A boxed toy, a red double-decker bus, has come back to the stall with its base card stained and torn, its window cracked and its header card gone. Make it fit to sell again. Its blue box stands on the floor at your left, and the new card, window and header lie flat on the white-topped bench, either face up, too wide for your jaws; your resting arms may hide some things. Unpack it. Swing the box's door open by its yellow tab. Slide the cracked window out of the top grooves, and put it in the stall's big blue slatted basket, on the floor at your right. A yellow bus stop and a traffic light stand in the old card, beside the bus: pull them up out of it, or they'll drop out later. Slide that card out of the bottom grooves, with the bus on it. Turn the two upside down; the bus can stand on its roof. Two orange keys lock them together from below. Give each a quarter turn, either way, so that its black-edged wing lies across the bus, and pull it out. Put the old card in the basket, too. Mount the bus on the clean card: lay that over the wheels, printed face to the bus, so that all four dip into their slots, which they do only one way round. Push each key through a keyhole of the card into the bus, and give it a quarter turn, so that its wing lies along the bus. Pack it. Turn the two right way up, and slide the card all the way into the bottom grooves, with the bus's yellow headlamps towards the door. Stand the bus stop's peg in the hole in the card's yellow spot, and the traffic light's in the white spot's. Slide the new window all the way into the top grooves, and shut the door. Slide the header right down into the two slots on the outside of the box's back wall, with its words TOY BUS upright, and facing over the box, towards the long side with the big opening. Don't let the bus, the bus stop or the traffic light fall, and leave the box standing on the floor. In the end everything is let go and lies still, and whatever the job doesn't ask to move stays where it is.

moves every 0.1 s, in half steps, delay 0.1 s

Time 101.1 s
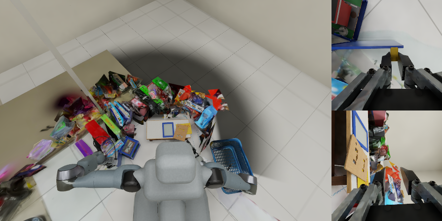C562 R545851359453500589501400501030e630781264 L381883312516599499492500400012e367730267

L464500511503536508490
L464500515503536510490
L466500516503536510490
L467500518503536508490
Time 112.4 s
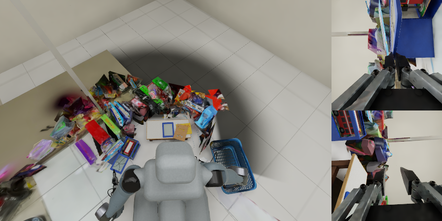C562 R489841345416500555501400501030e622790277 L382873300475500597500600500004e409784220

L514444498502502500497
L533442523502508500497
L542438532502510498497
L547450539502510498497e498464473
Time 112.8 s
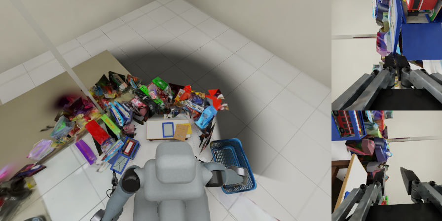C562 R489841345416500555501400501030e622790277 L387863302478500598499600500004e407775213

L553462543502512498497e507478477
L546464547502512500497
L528474532502508500497
L532474533502508500497
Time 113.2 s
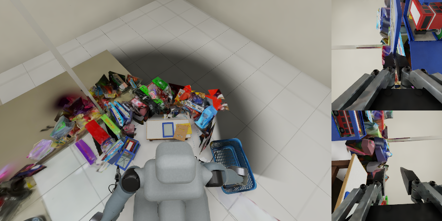C562 R489841345416500555501400501030e622790277 L396857310486500599500600500004e406770210

L545476540500512500497e499490494
L554470550502516498497e497490496
L530476532502508498497
L534478531502508500497
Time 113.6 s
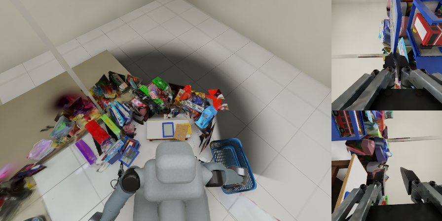C562 R489841345416500555501400501030e622790277 L405853317494500600500600500004e404768210

L545476538500512500497
L556470548502516498497
L538478531502510498497
L538482531502510500497
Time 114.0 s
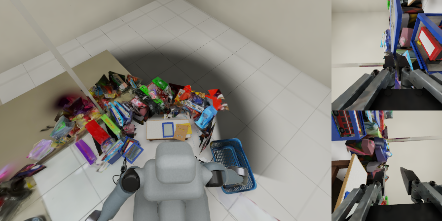C562 R489841345416500555501400501030e622790277 L413849324502500600500600500004e401767212

L551482539500514500497
L558474548502516498497
L540480532502510498497
L540484532502510500497
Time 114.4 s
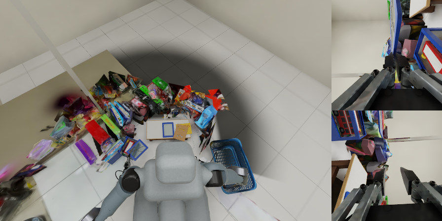C562 R489841345416500555501400501030e622790277 L422846331511500599500600500004e398767215

L553484539500514500497
L560476548502516498497
L540482532502510498497
L542486530502510498497
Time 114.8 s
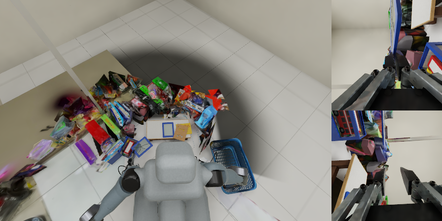C562 R489841345416500555501400501030e622790277 L431844339520500598500600500004e396769219

L556488536500514500497
L563482545502516498497
L542484530502510498497
L542488530502512498497
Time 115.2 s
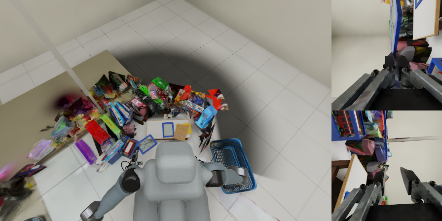C562 R489841345416500555501400501030e622790277 L441842345528500596500600500004e395772223

L554490536502516500497
L559484544502516500497
L542486530500510498497
R485500510 L520490513
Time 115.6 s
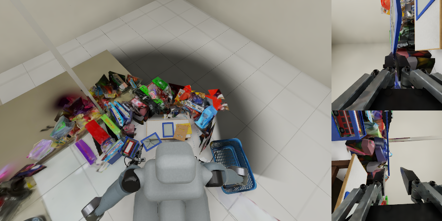C562 R489841345416500555501400501030e622791277 L451841352537500593500600500004e394774226

R471500520 L506496501
R469496522 L504498501
R484498514
R487500510
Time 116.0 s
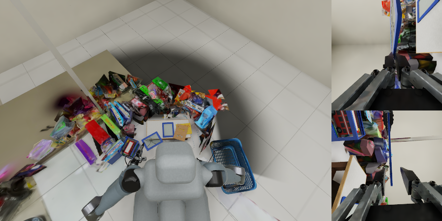C562 R484840348416499555501400501030e619793279 L451841352537500593500600500004e394775227

R484502512
R484498512
R488500511
R489500509
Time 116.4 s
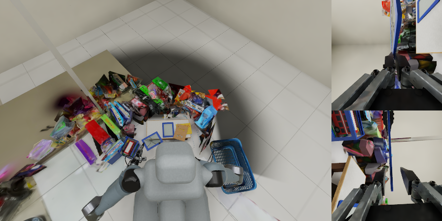C562 R481841350416500555501400501030e617795280 L452841352537500593500600500004e394775227

R489500509
R488500511
R493500507
R497500504
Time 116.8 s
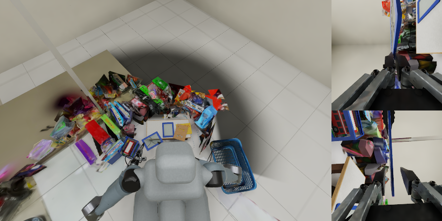C562 R479841351416500555501400501030e616796281 L452841352537500593500600500004e394775227

hold
R500500502500500500470
R500500502500500500470
R500500502500500500482
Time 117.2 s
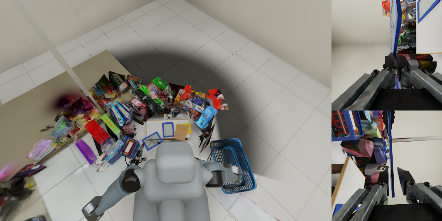C562 R479841351416500555501400501004e615796281 L452840352537500593500600500004e394775227

hold
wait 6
L498500500500500500527
L498500500500500500527
L498500500500500500522
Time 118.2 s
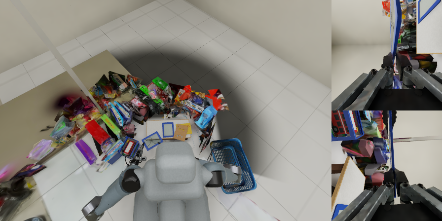C562 R479841351416500555501400501004e615796281 L452840352537500593500600500024e394775227

L500500500500500500507
hold
hold
hold
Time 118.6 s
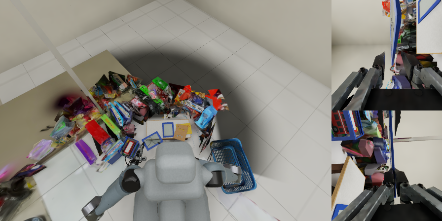C562 R479841351416500555501400501004e615796281 L452840352538500593500600500030e393773227

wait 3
L483502474498500502500
L469502447494500503500
L467506445494498503500
R525486511498504498497 L475504478487498506510
R550472521498508498497 L475506507481498509510
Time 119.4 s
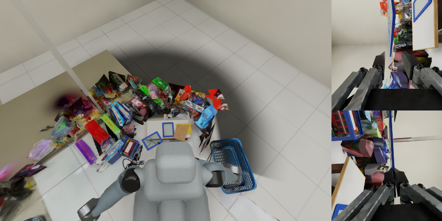C562 R481840352417501556500400502004e617795281 L446842344537508593497600493033e389766225

R561464526498510498497 L475496519483500510508
R536476515498506498497 L485496510489500505500
R536474515498506498497 L485498510487500506500
R550470519498508498497 L478506513481498509500
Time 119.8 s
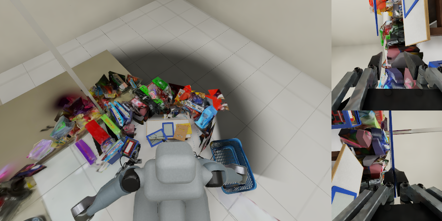C562 R490835357420503560499400503004e623788279 L442843347536521591491598481040e384759228

R561464526498510498497 L477500519481498509500
R536476515498506500497 L488498511487500504500
R537474513500506498497 L487500510487500504500
R550472519498508498497 L478510513481498508500
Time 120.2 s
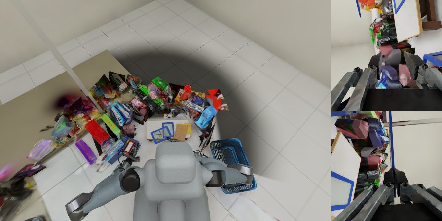C562 R500829361424504565498400504004e629782278 L438845349534534588487594469040e379751233

R561466526498510498497 L477504519481500509500
R536476515498506498497 L488498513489500507500
R537476513498506498497 L486500512489500507500
R550472517498508498497 L478512511481498508500
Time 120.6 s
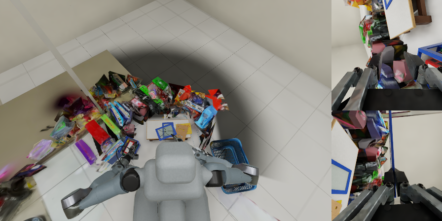C562 R510824365428507569497400506004e635774277 L434847352531546583482589458040e375745238

R561468524498510498497 L475508521481500509500
R539476513498506498497 L486502512489500507500
R539478511500506498497 L486504512489500507500
R552476515498510498497 L480514511481498508500
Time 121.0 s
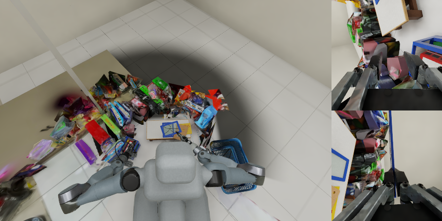C562 R520819369432508573496400508004e639766277 L430849354527557577477582447040e372741244

R566474521498512498497 L475510521481500509500
R539480511500506500497 L486504514487500506500
R541484510498506498497 L486506512487500506500
R557480512498510498497 L480516513481500508500
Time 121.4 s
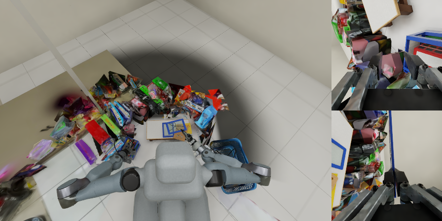C562 R531815373437510577495401510004e643757276 L426852356524568569473573437040e370737251

R566476517501512496497 L475512523481500509500
R541486508498506498497 L481506518489500507500
R543488508498506500497 L482512514489500507500
R557486510498510500497 L475524509481498509500
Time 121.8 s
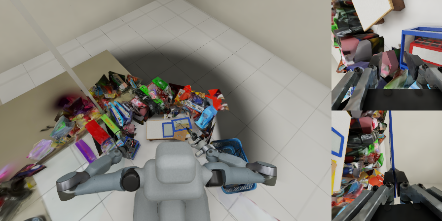C562 R542812376443511581495401511004e645747276 L422855359520577561470564429040e368736258

R569484511498512498497 L469520518480500511500
R542490506498508498497 L483508518489498505500
R544492504500508498497 L483508522489498505500
R558490504498510500497 L478520515481500508500
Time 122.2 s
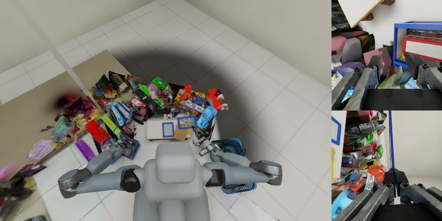C562 R553809378450512585496401512004e647738276 L417859361515585550466552421040e369742260

R572492508499512496497 L472520525481498509500
R544494504498508498497 L481510522491498507500
R546498502498508498497 L485512520491498505500
R560496502498512500497 L478526513481498508500
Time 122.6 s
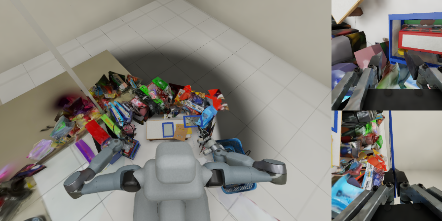C562 R565807379456513589496401513004e648730276 L413863363510591540464540416040e372754260

R572498504498512498497 L475526523479498507500
R546502500498508498497 L483514522489498505500
R548502500498508498497 L481514520489498507500
R563498500498512500497 L478526511481500508500
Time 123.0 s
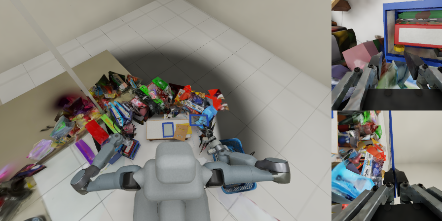C562 R576806380463514592497401514004e647723277 L409867366504596528463527411040e375765266

R575498500498514498497 L475528521481498508500
R547502498498508498497 L480516515487498506500
R547504494496506497497 L493506509
R564500492496510499497
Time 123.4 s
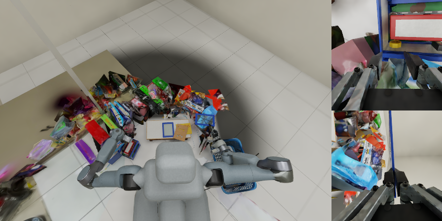C562 R588805380471515594498401515004e647717278 L406870369501598519462518409040e379771271

R578500492496514497497
R547502492498508498497
R546502486496508497497e494472515
R561502480496510499497e492462517
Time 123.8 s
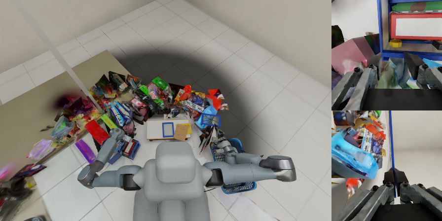C562 R601805379479517596499401517004e646711279 L406871369501598519462517409040e379772272

R568504477494510497497
R547506484496508497497
R545506478496508497497
R555506467494508499497
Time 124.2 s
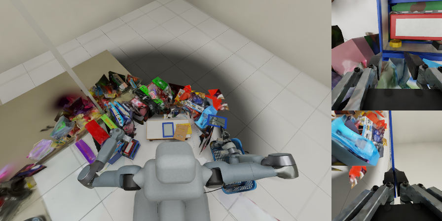C562 R611805375485519597500402519004e644705281 L406871369501598518462517409040e379772272

R566508460492510497497
R544506474494506497497
R539508469494506499497
R550506458494508499497
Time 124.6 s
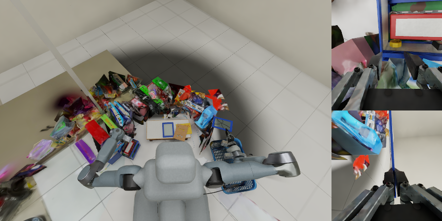C562 R621805369491522597500403522004e642700282 L406871369501598518462517409040e379772272

R560510447492508497497
R539508465494506497497
R537510463494506499497
R541508451492506499497
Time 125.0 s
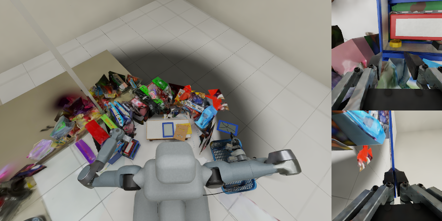C562 R630806361495525597502403526004e641697283 L406871369501598518462517409040e379772272

R553512438490506499497
R534508460494504499497e498490488
R534510458492504497497e498492484
R539506451494506499497
